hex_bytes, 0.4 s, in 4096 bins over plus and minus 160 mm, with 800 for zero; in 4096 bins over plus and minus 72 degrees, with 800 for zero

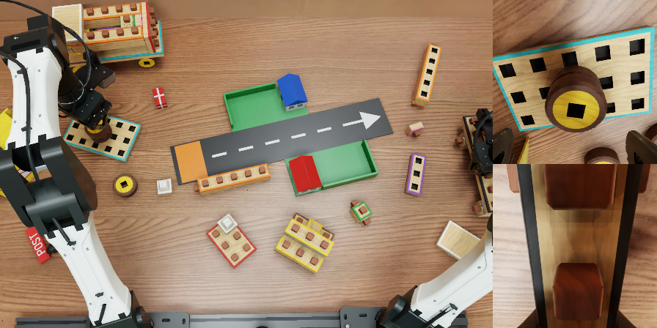R 520 863 300, 1 100 1, 100 -1 7, 30. L -336 803 397, -1 100 0, 87 1 -49, 75. Camera 899, 0 94 34, 100 0 0

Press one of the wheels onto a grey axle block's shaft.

8008058027FB7FF801FFF8247F18EC80B80A7FF335
